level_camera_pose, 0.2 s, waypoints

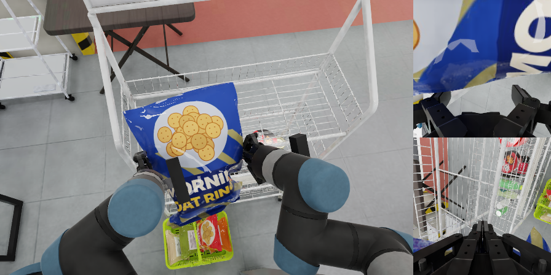R 100 631 250, -30 81 51, 26 58 -77, 1. L -135 640 184, -14 90 41, 28 43 -86, 85. Camera 1651, 0 91 42, 100 -1 0
R525658312470581551526558423001 L466660296486590541528543414085

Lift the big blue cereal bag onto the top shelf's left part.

R524657317468578554525562425000 L467658301485587547529550418085
